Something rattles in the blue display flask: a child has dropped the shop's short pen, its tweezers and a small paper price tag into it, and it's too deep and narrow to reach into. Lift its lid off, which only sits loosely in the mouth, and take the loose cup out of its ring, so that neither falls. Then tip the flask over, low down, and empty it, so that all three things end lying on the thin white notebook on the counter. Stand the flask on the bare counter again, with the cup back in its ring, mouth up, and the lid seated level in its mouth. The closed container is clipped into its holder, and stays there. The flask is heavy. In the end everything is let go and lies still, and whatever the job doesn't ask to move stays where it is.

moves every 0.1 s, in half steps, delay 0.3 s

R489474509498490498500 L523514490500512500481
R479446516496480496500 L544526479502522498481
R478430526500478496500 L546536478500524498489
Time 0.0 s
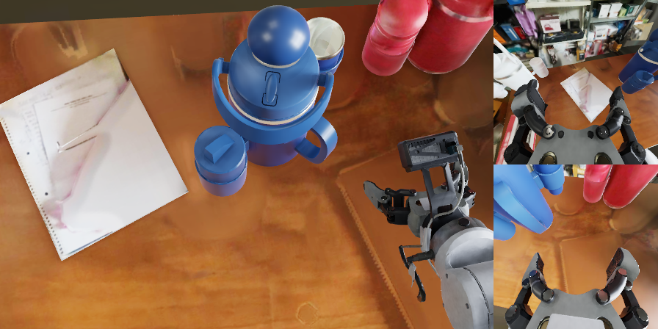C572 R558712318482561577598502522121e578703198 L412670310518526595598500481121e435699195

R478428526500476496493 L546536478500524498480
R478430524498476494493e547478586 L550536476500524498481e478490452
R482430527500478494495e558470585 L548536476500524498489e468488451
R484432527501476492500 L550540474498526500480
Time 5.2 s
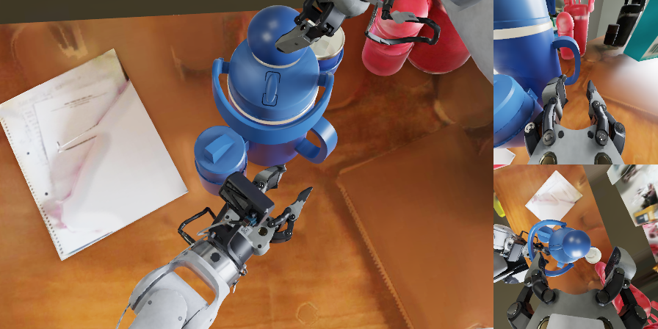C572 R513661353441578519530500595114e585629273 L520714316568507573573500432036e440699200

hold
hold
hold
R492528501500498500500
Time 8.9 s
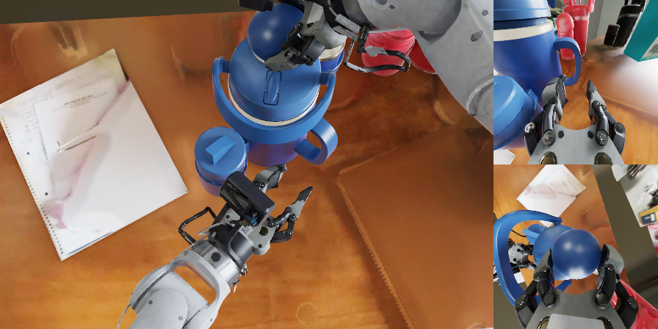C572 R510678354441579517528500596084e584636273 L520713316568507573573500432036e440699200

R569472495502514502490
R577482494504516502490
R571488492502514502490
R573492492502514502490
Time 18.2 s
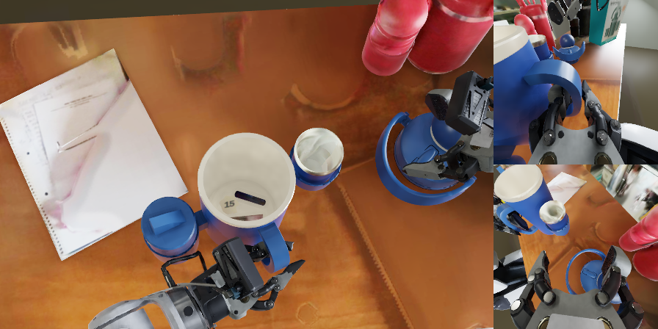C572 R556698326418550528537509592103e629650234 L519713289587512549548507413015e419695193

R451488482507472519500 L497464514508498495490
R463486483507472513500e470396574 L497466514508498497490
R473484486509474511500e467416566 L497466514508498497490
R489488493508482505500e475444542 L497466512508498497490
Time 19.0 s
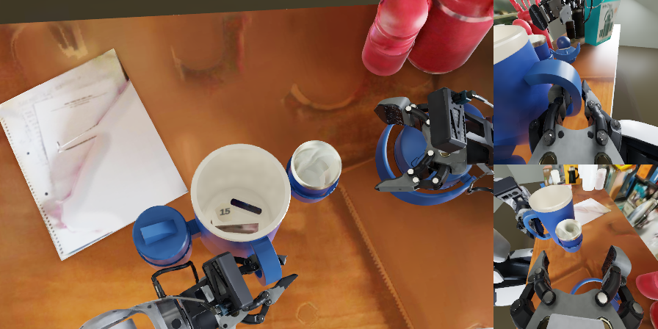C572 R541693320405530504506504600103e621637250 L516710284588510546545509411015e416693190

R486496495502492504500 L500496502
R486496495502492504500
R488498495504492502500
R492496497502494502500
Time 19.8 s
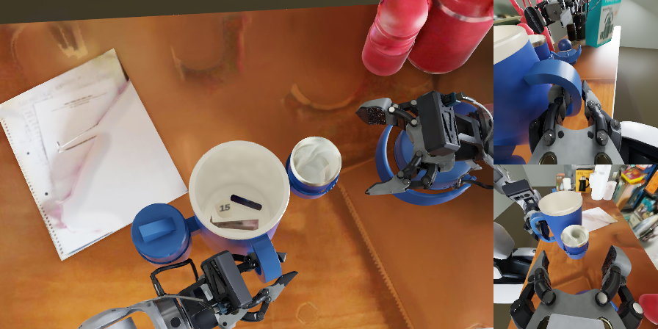C572 R536692318403524495495500600103e616636256 L516709284588509546545510411015e415693190

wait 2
R472504496504504504500
R449508490508506507500
R449510480504502506500
R457508487
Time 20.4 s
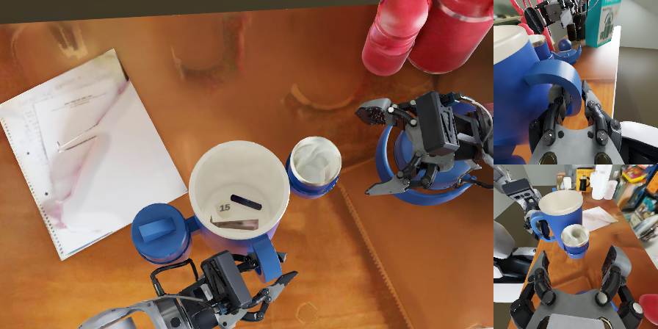C572 R536692318403525494494500600103e615635257 L516709284588509546545510411015e415693190

R462510493
R466508493
R480506494e485488513
R482504495e485486513
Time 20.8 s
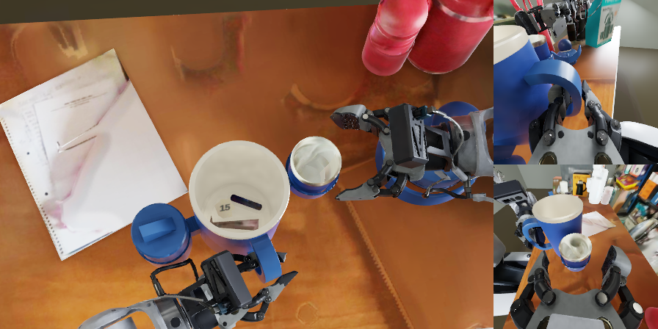C572 R526693317402521499498496600103e614636257 L516709284588509546545510411015e415693190

R484506497
R482504497
R484504497
R484504497
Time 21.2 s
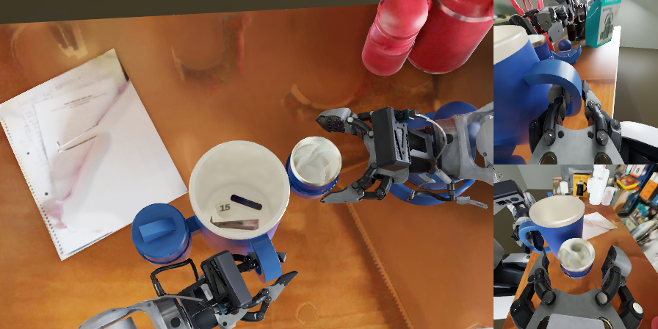C572 R522694316402521499498497600103e612635259 L516709284588509546545510411015e415693190

R484506497
R488506497
R494504498e491492507
R496502498e494492506
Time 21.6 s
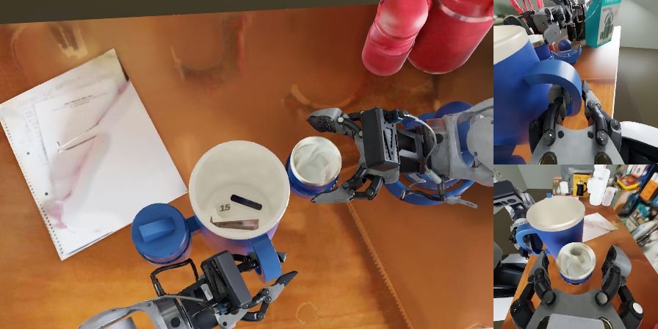C572 R519694316402521498498496600103e610635260 L516709284588509546545510411015e415693190

R498502498500500498460
R500500500500500500460
R500500498500500500460
R500502498500500500460
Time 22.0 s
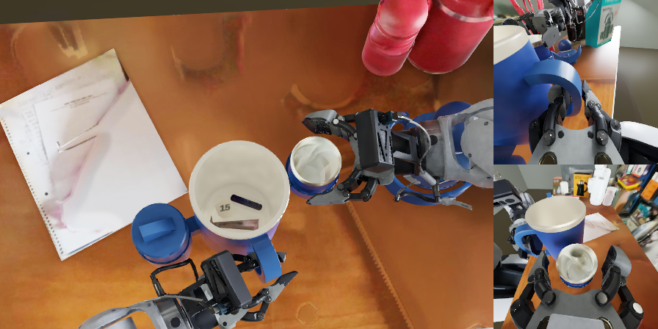C572 R518695316402521498497497600097e609634261 L516709284588509546545510411015e415693190

R500502498500500500460
R500500500500500500460
R500500500500500500460
hold
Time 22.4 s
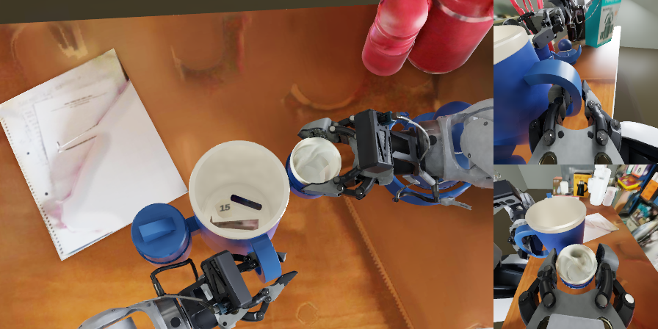C572 R517695316402521498497497600070e609634261 L516709284588509546545510411015e416693190

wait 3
R502482500
R502462498
R502438500
R502426500
R504420500
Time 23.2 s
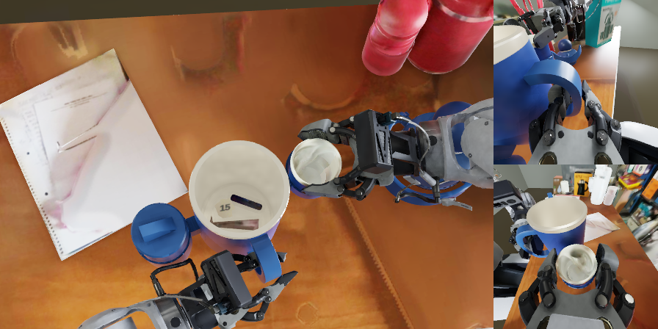C572 R518694315402522498497497600070e610632261 L516709284588509546545510411015e416693190

R504418500
R504432502
R516460523500502500490
R529482544498502498490
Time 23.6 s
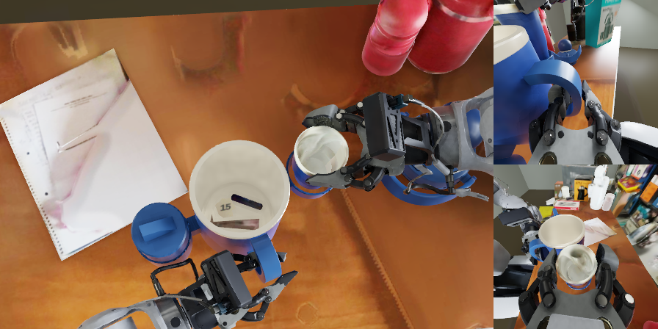C572 R518681315402522498497497600070e613626258 L516709284588509546545510411015e416693190

R535496561496504496490
R535504563496504496490
R521504540
R505502514e483486511 L481482513487498493490
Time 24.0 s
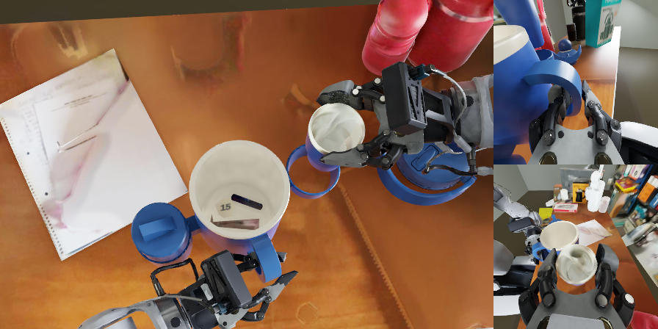C572 R523674321403523498498499600070e613623257 L516709284588509546545510411015e416693190

R496498500e485480507 L462464527473494486490
L451456534469490484490
R496492502 L453458530467492483490
R496492502 L456462527467492483490
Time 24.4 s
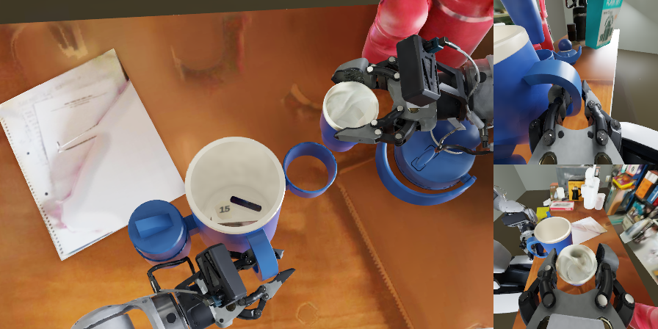C572 R527675327403524500500501600070e610623260 L514706286588509546547501411015e415693190

L453460530469492484490
Re488482505 L449460534471492482490
Re485478507 L447464536471492482490
L447468538471492482490
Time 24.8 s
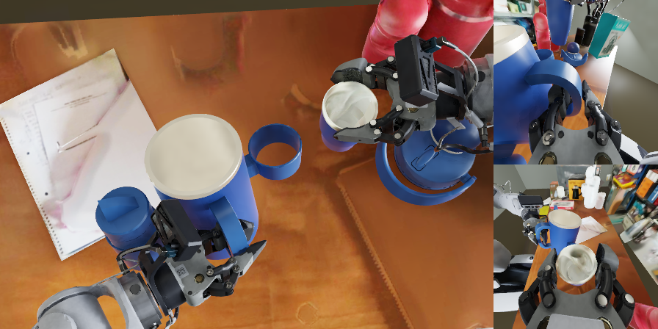C572 R526675327403524500500500600070e609622261 L504698293586510550551473418015e414692191

L447470538471492482490
L445478538471490482490
L443484538471490482490e499500512
Re483480507 L445488536471492480490e503502514
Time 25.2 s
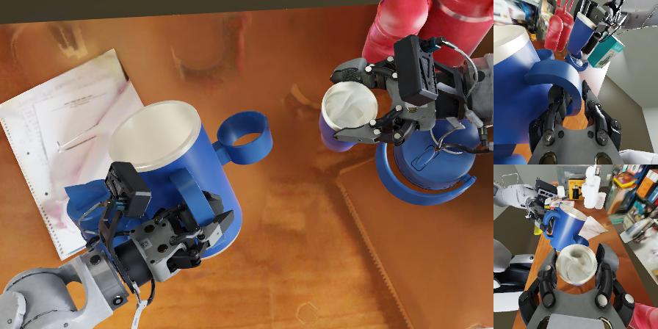C572 R526675327403524499499500600070e607620261 L494691301584510554550448431015e411691193

Re481478507 L447490538472492478490
L468496524485496489490
L472498520485496489490
L470500520477496482490
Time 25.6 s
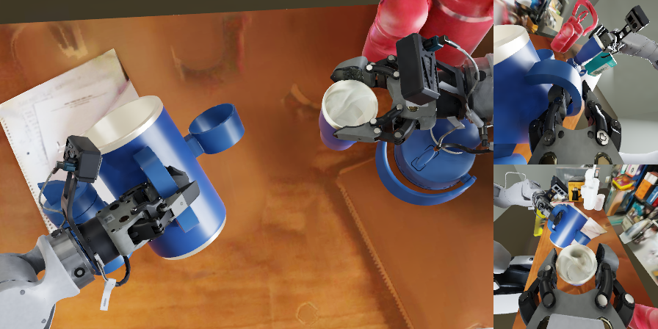C572 R526674327403524500500500600070e606618262 L483687308581510557546427448015e410691196

L473502518483496487490
Re481480507 L479502514485496487490
Re481480507 L481504513483498483490
R500504500 L481506511483498485490
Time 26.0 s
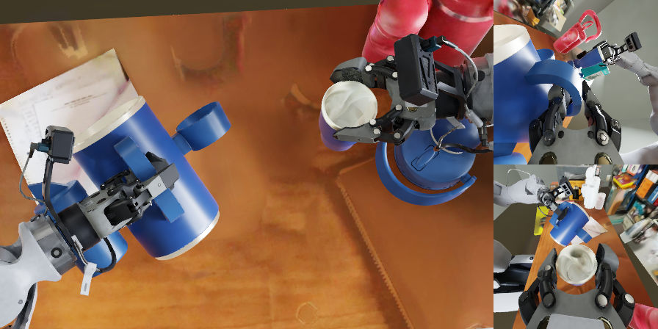C572 R526674327403524499499500600070e605617262 L477687312580511559540417461015e410690198

L487504507489498491490
L490502505493500491490
L490504505491500489490
Re481482507 L487506507489498489490
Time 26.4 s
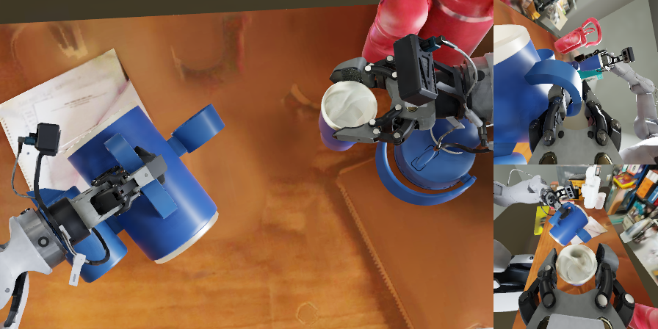C572 R526674327403524499499500600070e603615263 L474688315580510560533410472015e411691199

Re479480506 L489504507489500489490
L489504507489500489490
L492502505492500493490
hold
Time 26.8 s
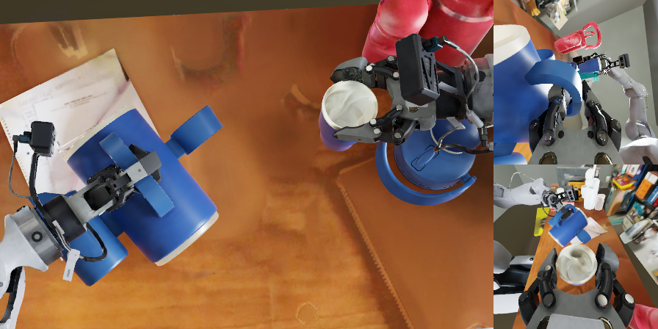C572 R526674327403524499500500600070e602614264 L471689316579509560527406479015e411691200

hold
hold
hold
hold
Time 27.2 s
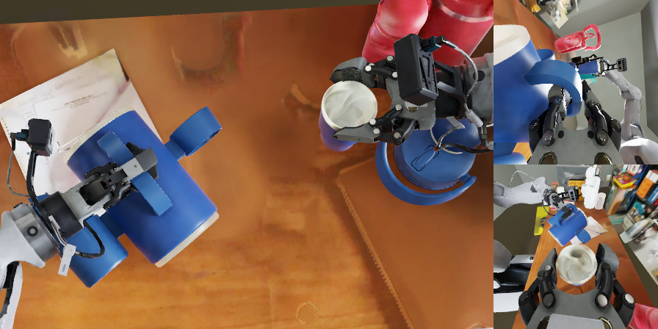C572 R526674327403524499499500600070e601614264 L470690317579509560524404484015e412691201

hold
hold
L487520517489500491490
L473542534475500484490
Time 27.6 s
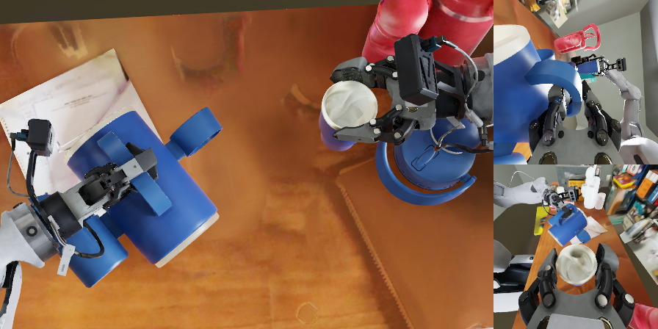C572 R526674327403524499499500600070e600613264 L470690317579509560523404484015e412691201

L478534526481498488490
L482520525483498489490
L479518532475500482490
L471512538475500480490
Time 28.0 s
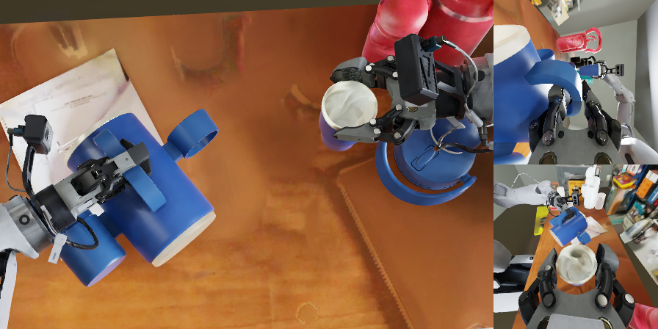C572 R526674327403524499499500600070e600613264 L467693320580509559517402492015e412691204

L473498536477500480490
L478490528481500484490
L480490521485500487490
L487496507491500491490
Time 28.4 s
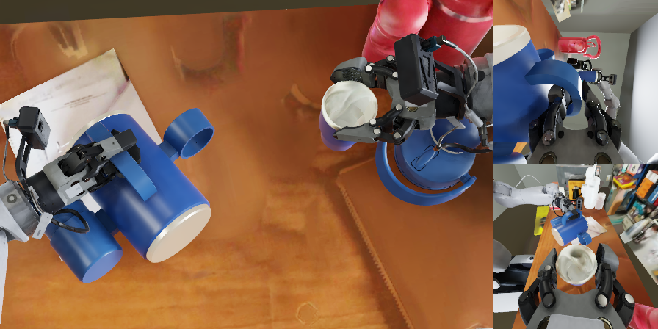C572 R526674327403524499499500600070e600613264 L462698326581509558506400507015e413690210

L492500499494500494490
L496500496494502494490
L494502496492502495490
L494500496494500496490
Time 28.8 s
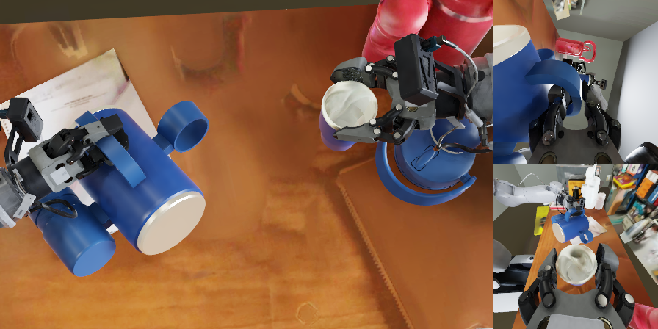C572 R526674327403524499499500600070e600613264 L458696331581508558497402518015e413689215

L492498495494500496490
L494500494494502496490
L494502494494502496490
L492502495494500496490
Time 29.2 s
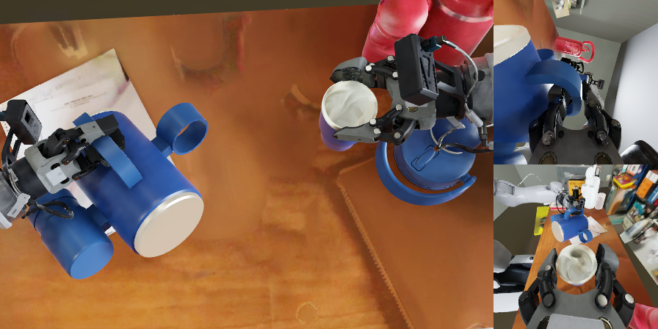C572 R526674327403524499499500600070e600613264 L457695331581507558494402521015e413689215

L492502495494500496490
L494502494492502495490
L495504492492502495490
L492502493494500496490
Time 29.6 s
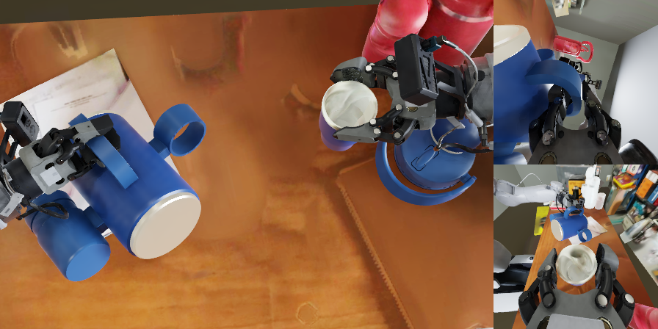C572 R526674327403524499499500600070e600613264 L455695330581507558491403524015e412689215

L492502493494500496490
L495504492494502496490
L495502492494502496490
L492504493492502495490
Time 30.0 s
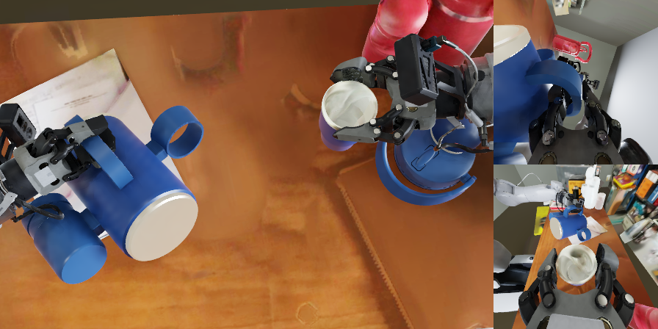C572 R526674327403524499499500600070e600613264 L454695330582506557489404526015e412689215

L492504493492502495490
L492504493492500495490
L492500493494500494490
L494500494494502496490
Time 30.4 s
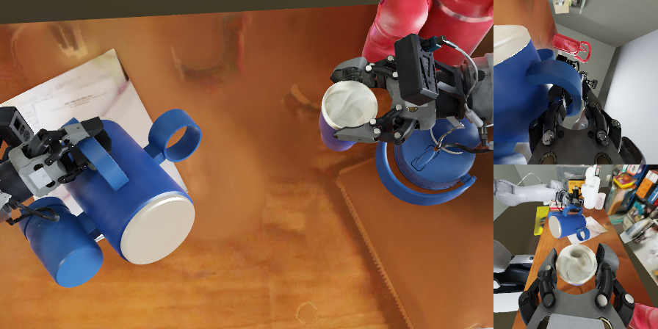C572 R526674327403524499499500600070e600613264 L452695329582506557486406530015e411688214

L494504494494502496490
L492502493494502496490
L494500494494502494490
L494500494494500496490
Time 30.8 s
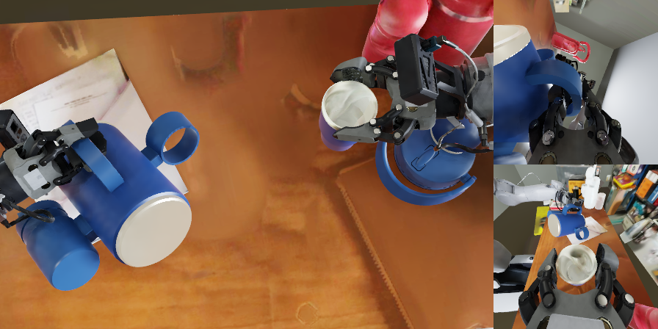C572 R526674327403524499499500600070e600613264 L451695329582506557484407533015e411688214

L492500493492500495490
L494500494492502495490
L494502494494502496490
L494502494494502494490
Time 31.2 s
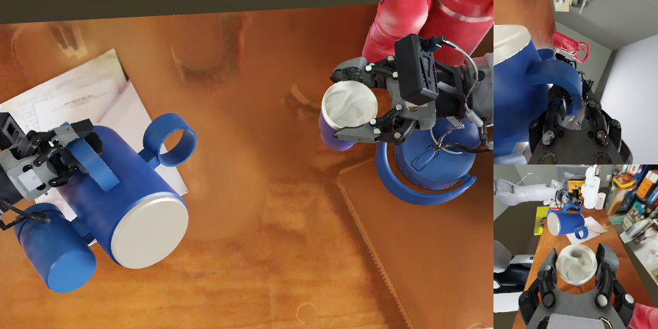C572 R526674327403524499499500600070e600613264 L449694328582505557481409536015e411688214

L492500493494502494490
L496500494
L498500496
L500500496
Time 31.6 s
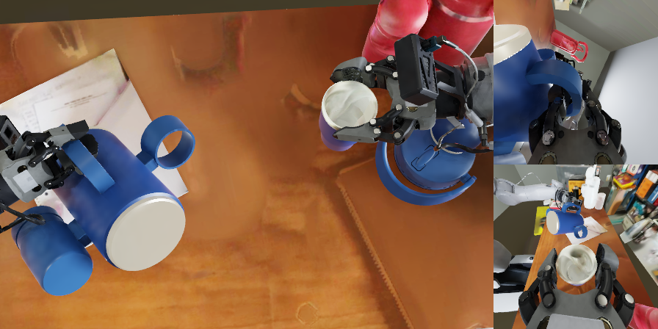C572 R526674327403524499499500600070e600613264 L448694328582505557479410538015e410688214

L502500496
L502500496
L502500496
hold
hold
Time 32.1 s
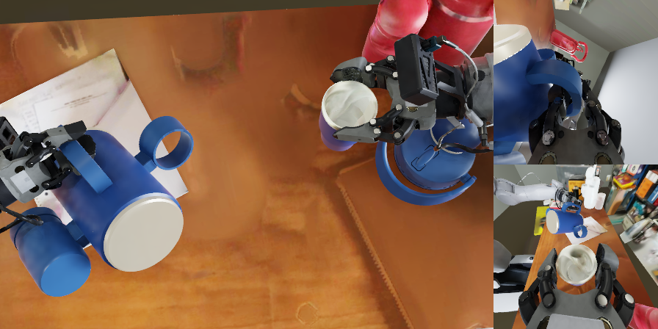C572 R526674327403524499499500600070e600613264 L447694327582505556478411540015e410688214

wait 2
L518492477511500511490
L534482454525500520490
L540482447530500524490
L538488451528500524490
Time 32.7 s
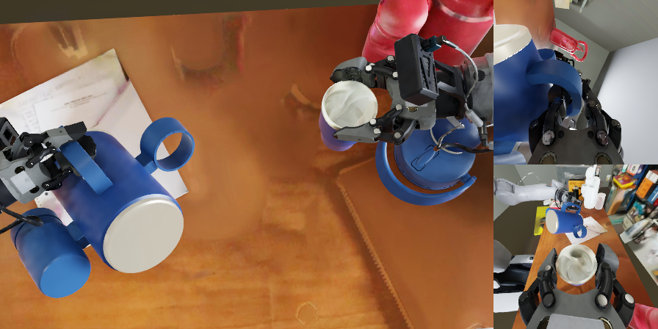C572 R526674327403524499499500600070e600613264 L448694327583505556478411540015e410688214

Re484486505 L533492466528502524490
Re482484505 L529496482528502524490
R500504498 L527498492528502524490
L529498492528504522490
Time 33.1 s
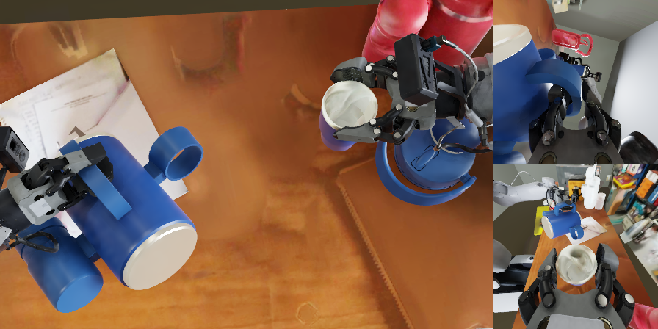C572 R526674327403524500500500600070e600613264 L456690318582507557495402519015e410690203

L529498492528502524490
L531498490528502524490
Re482486505 L535494485530504522490
Re477484506 L539494483530504522490
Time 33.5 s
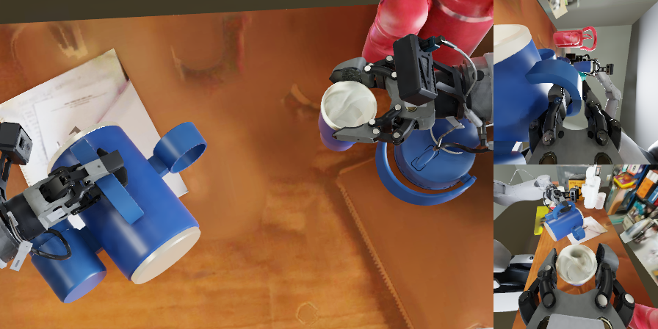C572 R526674327403524499499500600070e598612265 L460689316582508556510400501015e409690201

L544492479530504522490e511508485
L548490476532506521490e513508485
L552488474533506519490
L552490472530506520490
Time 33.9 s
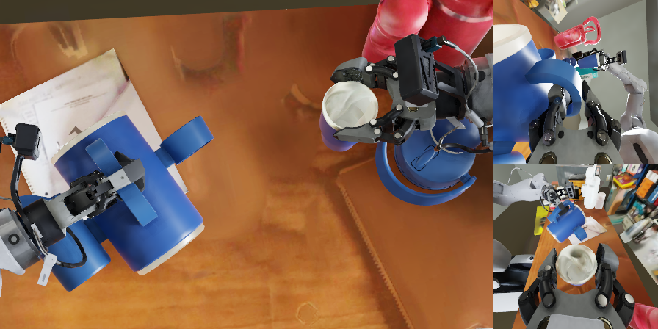C572 R526675327403524499499500600070e596610265 L468688312582511556528407477015e409690199

L554494470530506520490
Re484490503 L554496470532506521490
Re484490503 L554504470533506519490
L554508470535506517490
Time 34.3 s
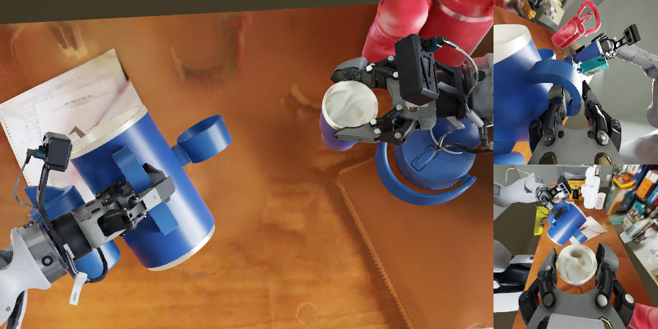C572 R526674327403524499500500600070e596610266 L478687307583513554541420457015e411691196

L554514470535508517490
L554516470533508515490
L554516470533506515490e530512478
L557516468533506515490
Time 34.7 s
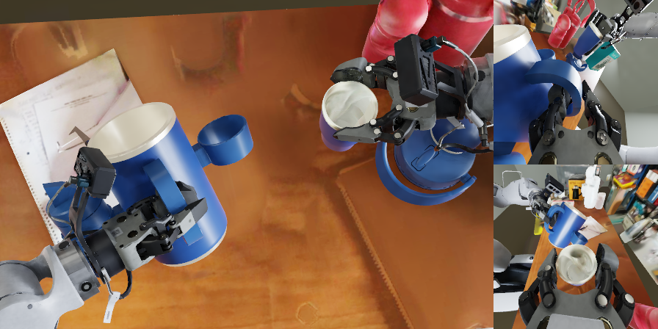C572 R526675327403524499499500600070e594609266 L488690302584513553549439438015e413692192

L557520468533508513490
L557524468535508513490
L555534468535506515490
L557536466533508513490
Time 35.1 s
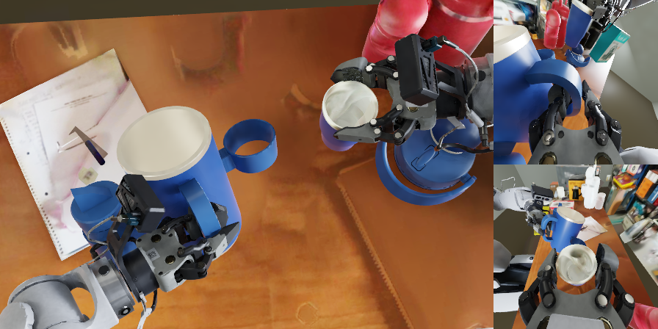C572 R526674327403524499500500600070e594609266 L498696296585513552553462424015e418694189

L538518477520506506490
L538518477520506506490
L546526474531506510490
L538516477520506506490
